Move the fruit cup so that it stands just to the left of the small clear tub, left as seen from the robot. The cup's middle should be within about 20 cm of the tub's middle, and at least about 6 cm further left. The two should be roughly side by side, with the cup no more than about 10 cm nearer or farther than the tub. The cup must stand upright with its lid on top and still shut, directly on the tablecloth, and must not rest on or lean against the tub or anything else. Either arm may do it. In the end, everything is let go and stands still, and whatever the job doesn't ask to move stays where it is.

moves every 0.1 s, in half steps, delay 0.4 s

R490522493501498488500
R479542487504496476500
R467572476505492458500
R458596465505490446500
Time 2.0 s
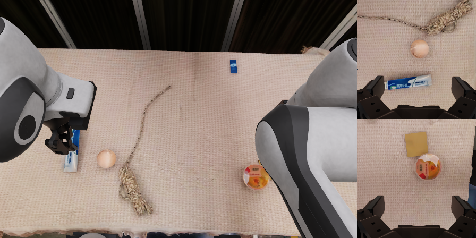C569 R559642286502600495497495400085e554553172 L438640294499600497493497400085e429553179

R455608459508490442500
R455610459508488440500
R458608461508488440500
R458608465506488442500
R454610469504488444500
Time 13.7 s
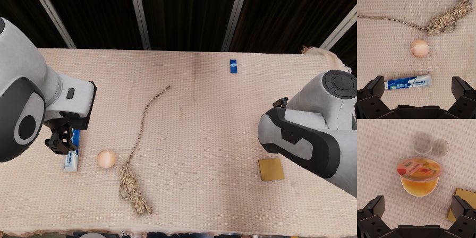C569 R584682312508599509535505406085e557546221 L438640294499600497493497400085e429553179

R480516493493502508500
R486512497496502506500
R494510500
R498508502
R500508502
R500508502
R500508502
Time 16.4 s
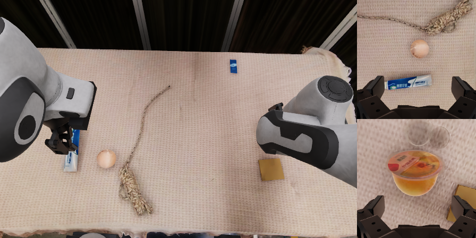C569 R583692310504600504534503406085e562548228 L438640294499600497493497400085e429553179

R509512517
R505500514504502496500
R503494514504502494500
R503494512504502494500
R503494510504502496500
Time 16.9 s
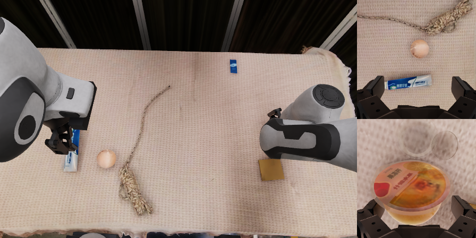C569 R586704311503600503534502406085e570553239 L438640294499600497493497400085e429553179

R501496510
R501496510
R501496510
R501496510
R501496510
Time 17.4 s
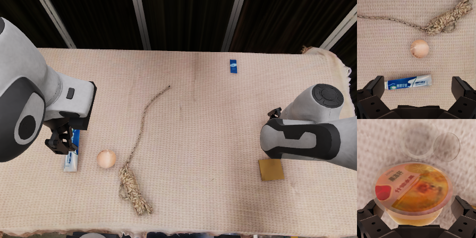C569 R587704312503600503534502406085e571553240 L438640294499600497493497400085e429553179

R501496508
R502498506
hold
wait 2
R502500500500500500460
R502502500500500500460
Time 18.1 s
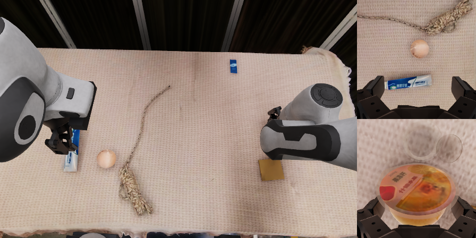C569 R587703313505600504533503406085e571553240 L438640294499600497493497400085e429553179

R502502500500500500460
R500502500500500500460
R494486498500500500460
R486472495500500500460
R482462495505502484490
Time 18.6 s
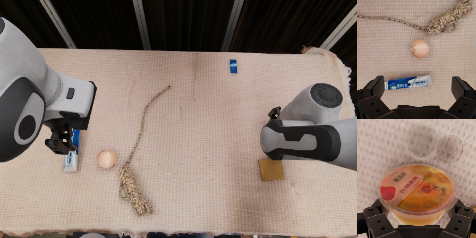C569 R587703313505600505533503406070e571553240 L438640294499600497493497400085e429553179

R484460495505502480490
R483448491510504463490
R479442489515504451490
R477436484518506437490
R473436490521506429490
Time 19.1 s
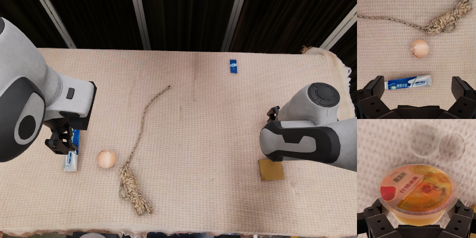C569 R586703314507600505533503406070e570553240 L438640294499600497493497400085e429553179

R470436498523506425490
R469448512525506423490
R468462524527504426490
R474484528525504427490
R480508529523504429490
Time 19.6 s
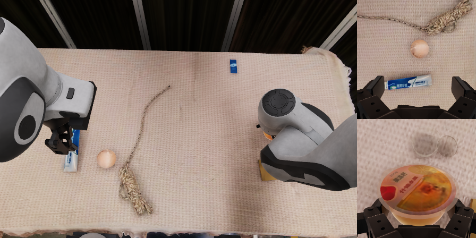C569 R581697313541590513531499405070e563552238 L438640294499600497493497400085e429553179

R488532525520506431490
R493546522518506431490
R495556520511506451490
R495562518506504470490
R501548516503502484490
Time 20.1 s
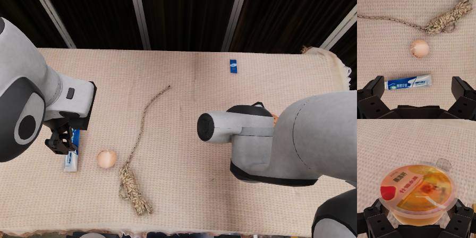C569 R576693316578558524529501404070e553556246 L438640294499600497493497400085e429553179

R509526513501502490490
R507510508
R506510502e490508507
R504510500e488508505
R504510498
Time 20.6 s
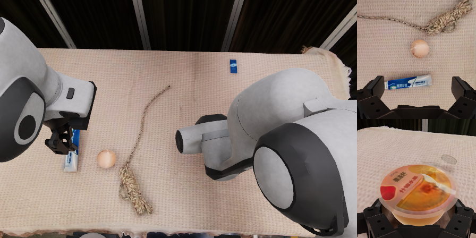C569 R575704318588539525527500404070e548569264 L438640294499600497493497400085e429553179

R502510498
R502510496
R502510496
R502510496
R502510496
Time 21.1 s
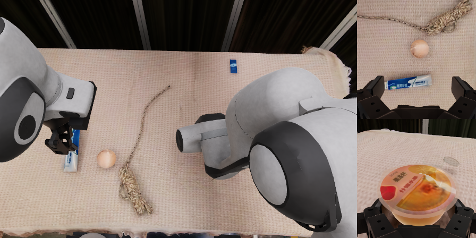C569 R575704319589539526528501404070e547569264 L438640294499600497493497400085e429553179

R502510496
R502510496
R500510496
R500510496
R500510496
R500510496
R498510496498504502515
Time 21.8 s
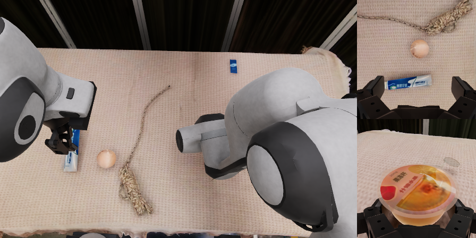C569 R575704319589538526528500404070e546570264 L438640294499600497493497400085e429553179

R498508494498502502515
R487508491498502502515
R477506488500502502511
R453494485
R431482482
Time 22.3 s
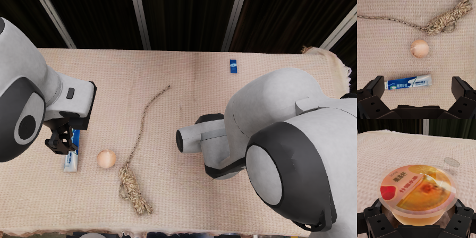C569 R575704319589538526528500404074e546570265 L438640294499600497493497400085e429553179

R407460474
R394440467
R406412470500504494500
R424388473500504494500
R451380479500502494500
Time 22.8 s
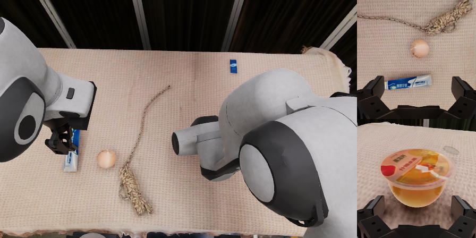C569 R568708317587541526528500404085e543571265 L438640294499600497493497400085e429553179

R471380482498502494500
R491404481498502494500
R504428476496502494500
R510448473496502494500
R512458471494502494500
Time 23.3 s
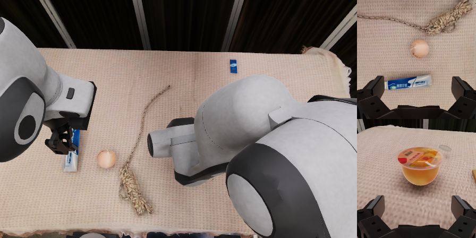C569 R552698315588541526527502404085e538567260 L438640294499600497493497400085e429553179

R510460473494502494500
R510460475494502494500
R510460475496502494500
R510460475496502494500
R510460475496502494500
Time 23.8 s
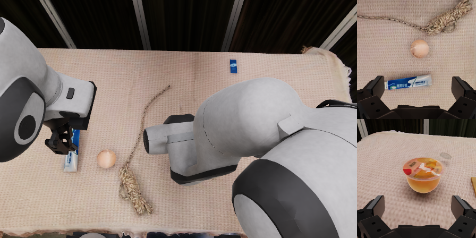C569 R551694315588541526527503404085e539564256 L438640294499600497493497400085e429553179

R510460477496502494500
R510460477496502494500
R505462480496500496500
R505464482
R505466484
R505466484
R505468486
R503468486
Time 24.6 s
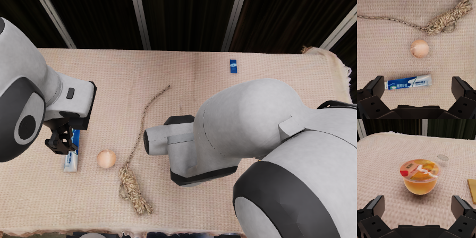C569 R552693314588540525527502404085e539564256 L438640294499600497493497400085e429553179

R503468486
R503468486
R503468486
R505468486
R505472488
R505480492
R506488494
R504492494
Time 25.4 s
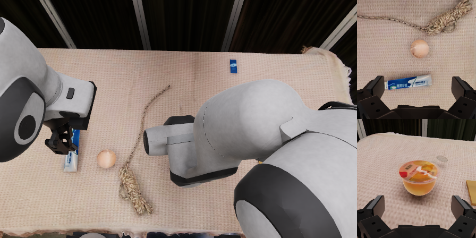C569 R552691313588539525527501404085e539563255 L438640294499600497493497400085e429553179

R504494494
R504494496
R504494496
R504494496
R504494496
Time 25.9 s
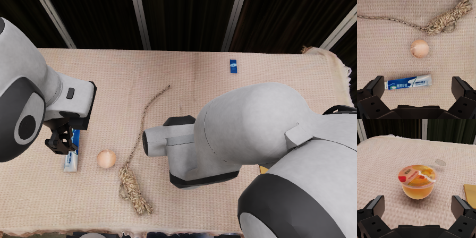C569 R552689312589539525527500404085e539561253 L438640294499600497493497400085e429553179

R504494496
R504494496
R502496498
hold
hold
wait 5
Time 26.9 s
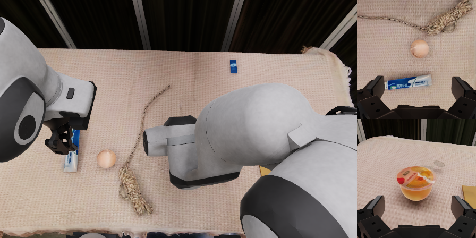C569 R552689312589539525527500404085e540561253 L438640294499600497493497400085e429553179

hold
hold
hold
hold
hold
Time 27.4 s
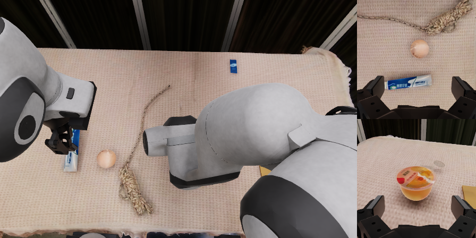C569 R552689312589539525527500404085e540561253 L438640294499600497493497400085e429553179

hold
hold
hold
hold
hold
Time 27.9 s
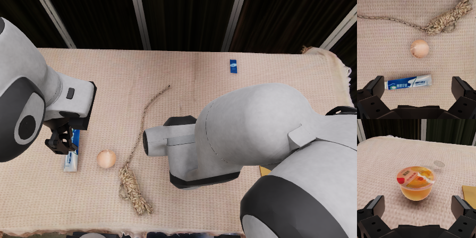C569 R552689312589539525527500404085e540561253 L438640294499600497493497400085e429553179

done
